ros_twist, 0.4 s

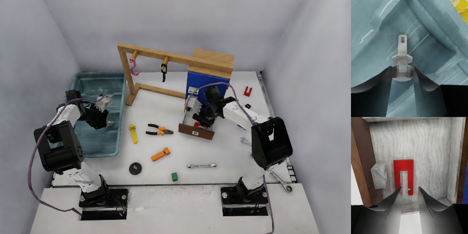R 342 -147 79, 28 41 -87, 93 -34 13, 24. L 347 354 73, 42 -39 -82, -67 -74 1, 33. Camera -167 10 942, 53 -2 -85, -2 -100 1

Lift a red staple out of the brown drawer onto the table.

right_twist: {linear: {x: 0.005, y: 0.007, z: -0.028}, angular: {x: 0.00, y: 0.00, z: 0.00}}
right_gripper: {position: 0.024}
left_twist: {linear: {x: 0.000, y: 0.000, z: 0.000}, angular: {x: 0.00, y: 0.00, z: 0.00}}
left_gripper: {position: 0.000}
